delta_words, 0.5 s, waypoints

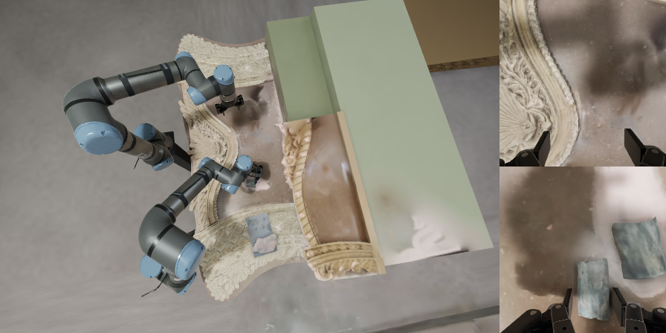R -18 1192 190, 0 100 0, -31 0 -95, 49. L -96 974 493, 0 100 0, 92 0 38, 83. Camera 1191, 1 98 19, 100 -1 0

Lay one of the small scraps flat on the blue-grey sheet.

R left 1 down 6 near 1 tipaway 0 open 1 L right 0 tipaway 0 open 1
